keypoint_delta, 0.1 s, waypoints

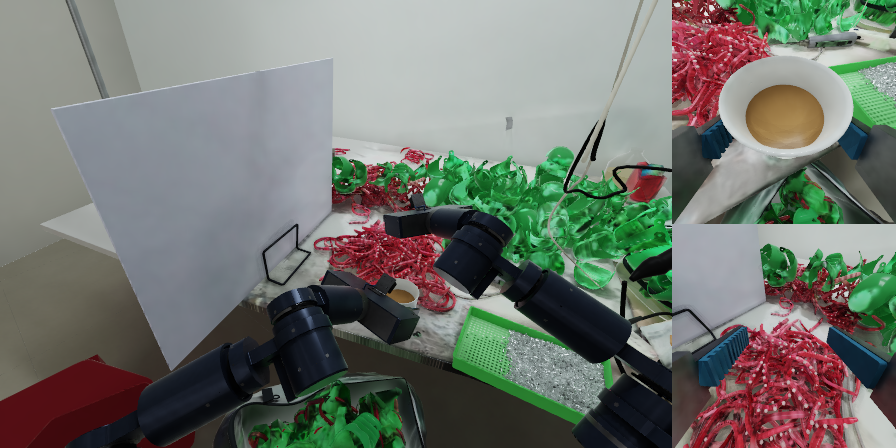R 157 394 667, -24 43 87, 96 0 26, 73. L 123 474 464, 59 56 57, 70 0 -72, 69. Base. Camera 557, 0 53 85, 100 1 0

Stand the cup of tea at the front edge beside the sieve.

R500499500505501502497501499 L538504497483500509549499458 B500500500
